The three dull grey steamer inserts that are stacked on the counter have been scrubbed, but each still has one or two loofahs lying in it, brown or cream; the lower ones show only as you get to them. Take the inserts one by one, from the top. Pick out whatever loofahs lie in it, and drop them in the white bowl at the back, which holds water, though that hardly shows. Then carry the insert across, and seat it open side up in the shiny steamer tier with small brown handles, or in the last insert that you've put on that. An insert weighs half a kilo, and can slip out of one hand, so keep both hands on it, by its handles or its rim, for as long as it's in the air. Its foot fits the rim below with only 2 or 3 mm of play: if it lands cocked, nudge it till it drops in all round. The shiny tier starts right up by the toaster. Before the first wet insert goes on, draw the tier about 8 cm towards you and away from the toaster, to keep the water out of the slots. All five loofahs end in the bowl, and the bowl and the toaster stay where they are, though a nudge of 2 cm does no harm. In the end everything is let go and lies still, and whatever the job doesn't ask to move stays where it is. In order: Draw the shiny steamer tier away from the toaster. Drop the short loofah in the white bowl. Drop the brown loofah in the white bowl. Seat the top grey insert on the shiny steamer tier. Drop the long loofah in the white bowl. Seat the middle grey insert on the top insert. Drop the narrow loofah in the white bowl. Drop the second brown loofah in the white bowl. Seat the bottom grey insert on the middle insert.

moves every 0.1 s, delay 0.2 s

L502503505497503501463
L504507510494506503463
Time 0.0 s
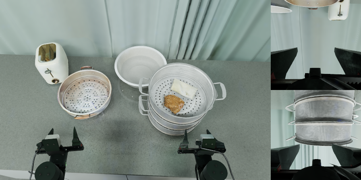C558 R560678316501518598400501500083 L428672316493510599400500493084

L509507515492510505476
L512503519491513507494
L512501522491515508500
L512502524491515508500
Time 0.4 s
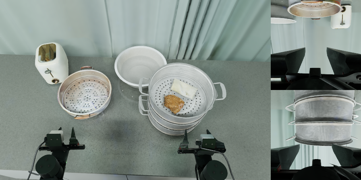C558 R560678316501518598400501501083 L430680321501526597400496502047

L512504524490515508500
L512504524490515508500
L512506524490515508500
L512509523488516508500
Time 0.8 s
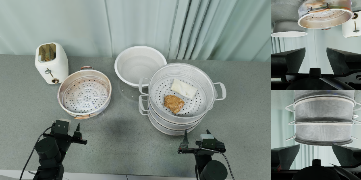C558 R560678316501518598400501501083 L434684329515542590403489521047

L512510522487516508500
L512510522487516508500
L512512521487516507500
L513513520487515507500
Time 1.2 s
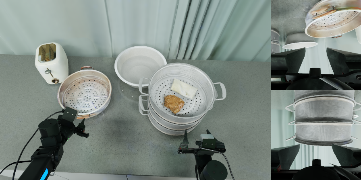C558 R560678316501518598400501501083 L437689337526559577410486541047

L513513520487515507500
L512513520486515507500
L511514520486516507500
L512514518485516507500
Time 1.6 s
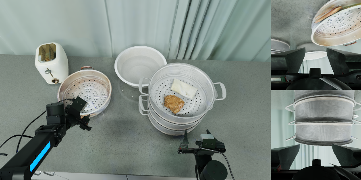C558 R560678316501518598400501501083 L441694345532573560420487558047

L511514517485515507500
L510515516486514507500
L507518513487512506500
L506518510489511505500
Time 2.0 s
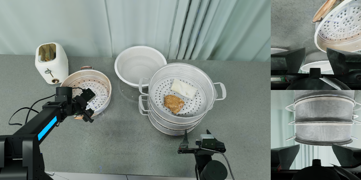C558 R560678316501518598400501501083 L445699353534585540433492574047

L504516507491509504500
L503513505494507502500
L503511504495505501500
L502509503496504501500
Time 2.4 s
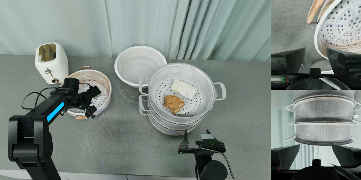C558 R560678316501518598400501501083 L446706357532591526441497581047

L502508503497503501500
L502508503497503501500
L502508503497503501500
L502508503497504501500
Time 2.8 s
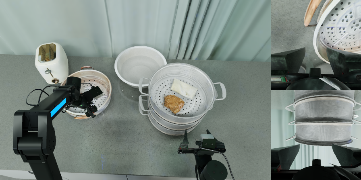C558 R560678316501518598400501501083 L446709358532592522444500583047

L502505502498503500500
L502502501
L502501500
L502501500
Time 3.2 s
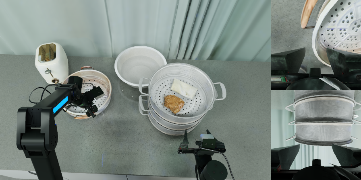C558 R560678316501518598400501501083 L446711358531593520446500584047

L502501500
L502500501
L502500500
L502500500
L502500500
hold
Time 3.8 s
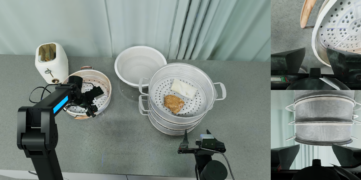C558 R560678316501518598400501501083 L447711359531593519446501584047

hold
hold
hold
L500509500
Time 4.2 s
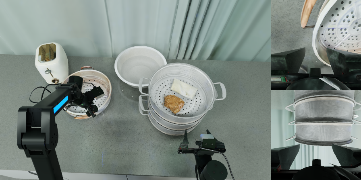C558 R560678316501518598400501501083 L447711359532593519446501584047

L500515500
L500518500
L500515500
L500512501
L500510500
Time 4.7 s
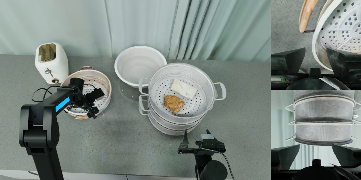C558 R560678316501518598400501501083 L447716359532593519446502584047

L500509499
L500509499
L500509500
L499509499
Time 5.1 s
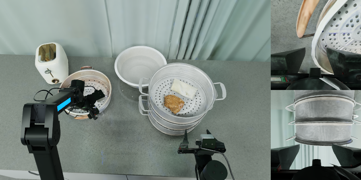C558 R560678316501518598400501501083 L447719359532593519446501584047

L499506499500500501460
L500503499500500501460
L499501499500500501468
L498502500500499501487
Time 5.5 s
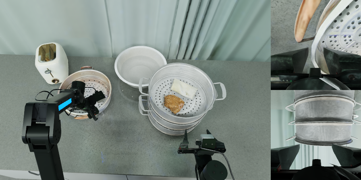C558 R560678316501518598400501501083 L447721359532593518447502585014

L498502500500499501493
L498501500500499501493
L498501500500499501493
L498501499
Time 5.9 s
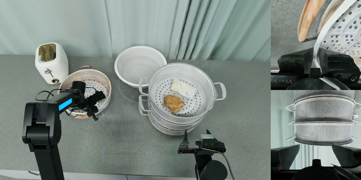C558 R560678316501518598400501501083 L448721359532593519447501585009

L498501499
L498501499
L498501499
L498501499
L498501499
hold
L501501490
L504501481
L507501473
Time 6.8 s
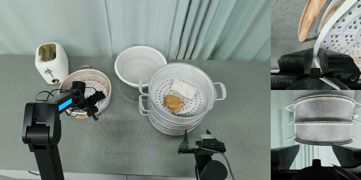C558 R560678316501518598400501501083 L447721359531593521446499584008

L511501468497500498493
L510501477497500497493
L510501478497500497494
L511501477497500497494
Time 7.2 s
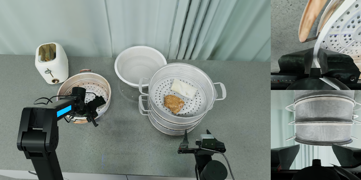C558 R560678316501518598400501501083 L448721351529593522446497584008

L512501475496500497494
L510501482496501497494
L509501484496501497494
L509500483497501497494
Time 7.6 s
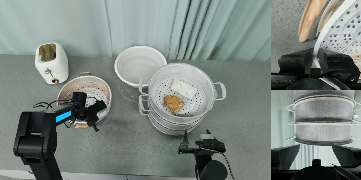C558 R560678316501518598400501501083 L449721346529593523446496584008

L509500482497501497494
L509501484496500497494
L509501486496500497494
L509500485496500497494
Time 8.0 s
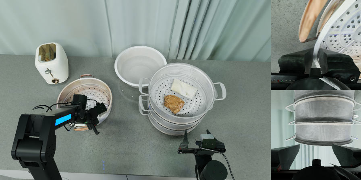C558 R560678316501518598400501501083 L450721343529593523446496584008

L508500485496501497494
L507500488497501497538
L507500490497501497538
L507499494498501497528
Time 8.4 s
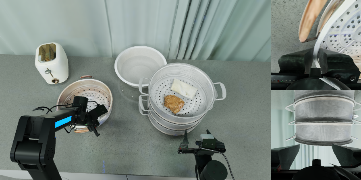C558 R560678316501518598400501501083 L450721340529593521446498584016

L507496501500501497509
L506496502501501497500
L506496502501501497500
L505496503501501497500
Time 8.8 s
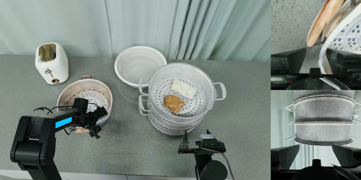C558 R560678316501518598400501501083 L451722337529594518445500584044

L504497502
L502497502
L501499501
L500499501
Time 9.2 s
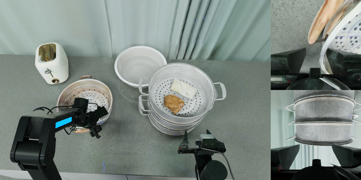C558 R560678316501518598400501501083 L452721337531593519446501584044

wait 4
R499489506497497499500 L500490500501499500500
R498478511494494497500 L500480500501497500500
R496467519492489494500 L499472500501494499500
R495467524489486493500 L499471498501492499500
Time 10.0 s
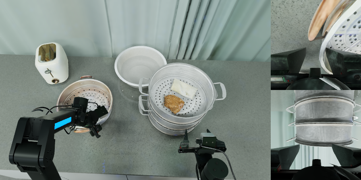C558 R560675317499523597400502499083 L452717338532593521445500584044

R494476526487484491500 L499471498502489498500
R494485526486484491500 L498471499503487498500
R495493526485485490500 L497480498503485498500
R496496526485485490500 L496488497503484498500
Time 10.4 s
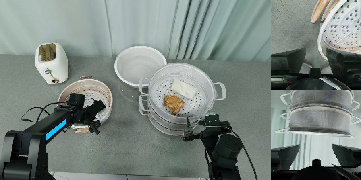C558 R559664327486539591402510481083 L452705339532590529436498577044

R496501526485485489500 L496492499503484498500
R496504526485485489500 L496490502505484498500
R495507526485485490500 L496490502505483498500
R495509526485485490500 L496490502505483498500
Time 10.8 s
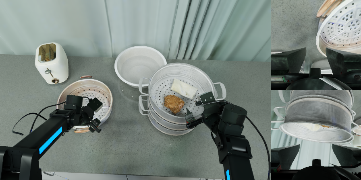C558 R559662339477558578409516462083 L452700338529588538423498564044

R495511526484485490500 L496489503505483498500
R496513526484486489500 L496489503506483498500
R498516526484486489500 L495489503506482498500
R498517526484486490500 L495489503506482498500
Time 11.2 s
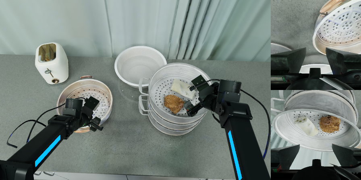C558 R558665350473575561420517443083 L451696338524584549412497548044

R498520527484486490500 L495489503506482498500
R497521525484486490500 L495489503506483498500
R497515513489491494500 L495493502504488499500
R498514509490492495500 L495494502503490499500
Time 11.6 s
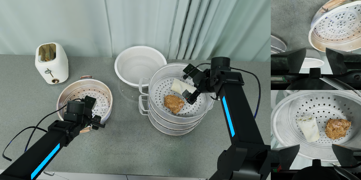C558 R558670363475588541433515428083 L451691338517580558405498530044

R498512513491493495500 L495494502503490499500
R498515514491493495500 L496494502504490500500
R498514507492494497500 L496496502503492500500
R498511505493495498500 L496496502503494500500
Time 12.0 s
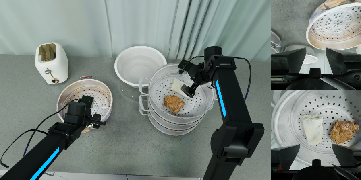C558 R558674369478593531440512421083 L450689338512578562402500520044

R498510505494496498500 L495497502502494500500
R497511504494497499500 L496497502502495501500
R497510503495497499500 L496497502502495501500
R498509504495497499500 L496497502502495501500
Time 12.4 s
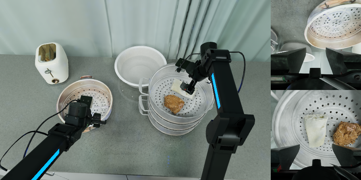C558 R558676372480595526444510418083 L450688338510577563401500515044

R498509504495497499500 L496497502502495501500
R498510503494497499500 L496497502503495501500
R498509499495498500500 L497497502502496501500
R497508496496499500500 L497498502502497501500
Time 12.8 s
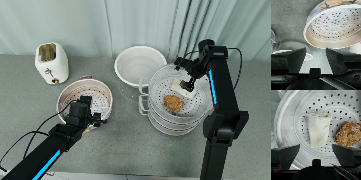C558 R559677375481596523447509416083 L450688338508576564401501512044

R497506497497499500500 L496499502
R498505498 L496499502
R498505498 L496499502
R498507497 L497499501
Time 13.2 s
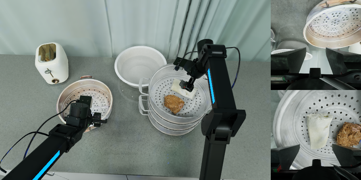C558 R558677375482596521447509415083 L450687339507576565401500511044

R498505498
R498503499
R498501500
R499501500
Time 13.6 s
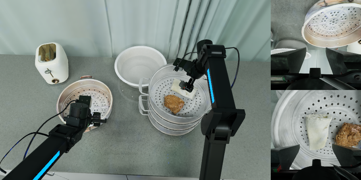C558 R558678374481596519448507415083 L449687339506575566400500509044

hold
hold
hold
hold
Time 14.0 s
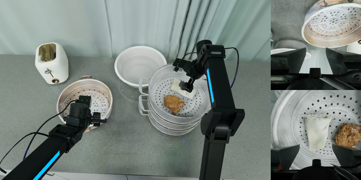C558 R558679374481596519448506415083 L449687339506575566400500509044

R500508500
R500517501
R500521502
R500518503
R500513504
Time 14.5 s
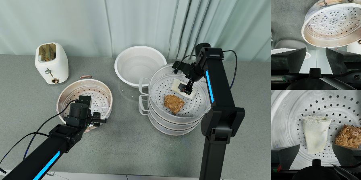C558 R558685373481597517448504415083 L449687339506575566400500509044

R500506503
R500505502
R500505502
R500506502
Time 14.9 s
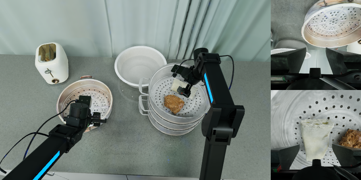C558 R558690374481597518448505415083 L449687339506575566400500509044

R500506501
R500506501
R500505502
R501502502
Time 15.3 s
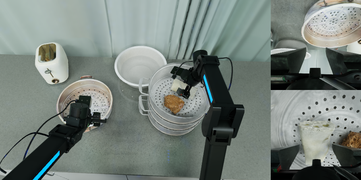C558 R558693374481597518448505415083 L449687339506575566400500509044

R500500501501500500460
R500499501501500500460
R500498500501500500460
R501498500501500500464
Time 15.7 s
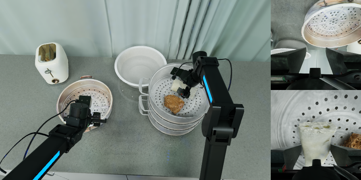C558 R558694374481596518448506415063 L449687339506575566400500509044

R501498501500500500464
R500498501500500500465
hold
R500502499
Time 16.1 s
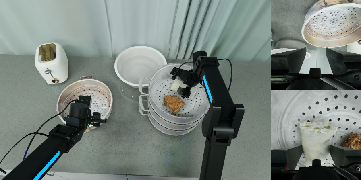C558 R558693375481596519448507415062 L449687339506575566400500509044

hold
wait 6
R496489500504503502490
R492478500507505505490
R483461505512508508490
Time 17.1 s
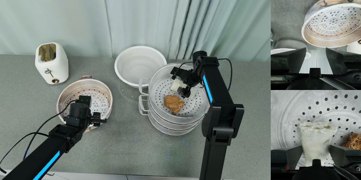C558 R558694374480596519447506415062 L449687339506575566400500509044

R477451509515509510490
R470448513515511511490
R467449517515512511490
R467456521513511510490
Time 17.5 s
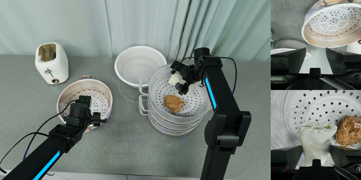C558 R550678376474589536438513423062 L449687339506575566400500509044

R468461524512511509490
R472469523510510507490
R476475522508509505490
R479480524507509504490
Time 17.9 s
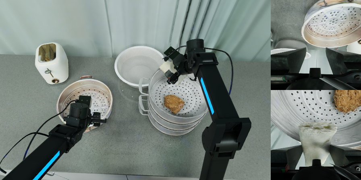C558 R537663383469580552427516433062 L449687339506575566400500509044

R479482524507509504490
R477484525507509505490
R476485526507509505490
R477490528507509505490
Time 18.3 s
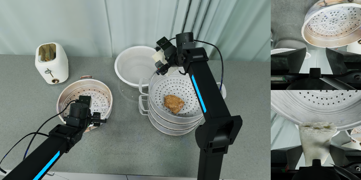C558 R528657392470574560421516441062 L449687339506575566400500509044

R477494528507509504490
R478500528507510504490
R478504528507511505490
R481510527506511505490
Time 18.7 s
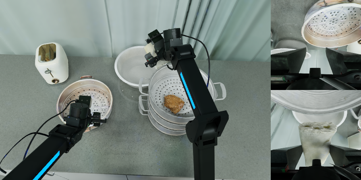C558 R519657401472568567415515449062 L449687339506575566400500509044

R484515526506511505490
R488520522505510504490
R491523520505510504490
R493526518504509504490
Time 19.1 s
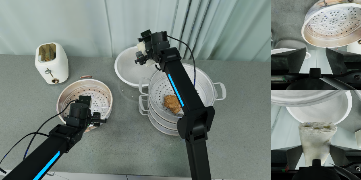C558 R511664409475564573410512459062 L449687339506575566400500509044

R494527517504509503490
R497515512504507502490
R498511510503506502490
R499510510503506502490
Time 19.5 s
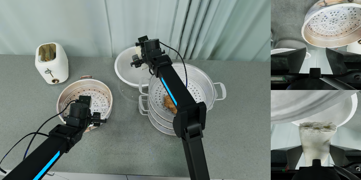C558 R509676413479563575406509466062 L449687339506575566400500509044

R499514510503506501490
R499511508502505501490
R499507507502504501490
R500504508503504501490
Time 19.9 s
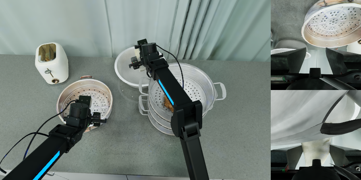C558 R508682415481562576405507471062 L449687339506575566400500509044

R500503508503504501490
R500503507502504501490
R499503506502503500490
R500503506502503500490
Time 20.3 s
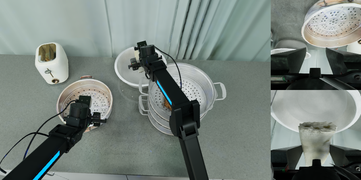C558 R507685417482562576404506473062 L449687339506575566400500509044

R500504506502503500490
R501502505502503500490
R501499505503503500523
R501496504503503500523
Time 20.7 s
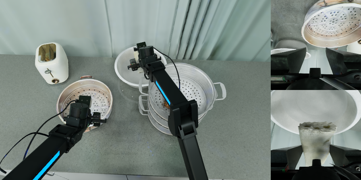C558 R507688417483563576404505474062 L449687339506575566400500509044

R501496504503502500518
R501497503
R501497503
R501498503
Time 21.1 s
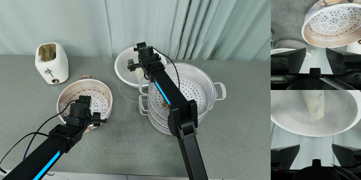C558 R507687418483562577403505475082 L449687339506575566400500509044

R501499501
hold
hold
hold
